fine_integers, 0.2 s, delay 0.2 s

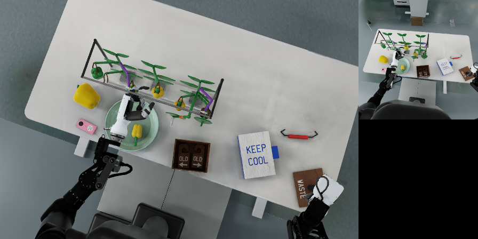R 403 -480 57, 7 16 -98, 90 -43 0, 72, tips -27 103 191, -28 191 205, -38 125 157, -59 130 148, -79 136 140. L 482 169 227, 64 -69 34, 77 62 -17, 49, tips 9 107 197, 10 189 202, 23 127 151, 45 133 146, 66 138 140. Camera 279 -9 1560, 12 5 -99, 35 -94 0
40250,-48013,5698,-25654,-16221,-2287,7163,-2746,10271,19088,-2836,19124,20519,-3825,12484,15704,-5863,13028,14822,-7891,13621,13995,48244,16942,22723,4040,12073,-8755,4936,913,10739,19664,1018,18923,20223,2291,12722,15067,4460,13300,14559,6592,13773,14030

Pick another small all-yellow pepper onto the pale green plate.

40249,-48017,5691,-25662,-16202,-2278,7503,-2744,10306,19079,-2857,19045,20538,-3825,12484,15704,-5863,13028,14822,-7891,13621,13995,48983,16283,23146,4040,12073,-8755,5534,917,10791,19665,1028,18859,20233,2291,12722,15067,4460,13300,14559,6592,13773,14030
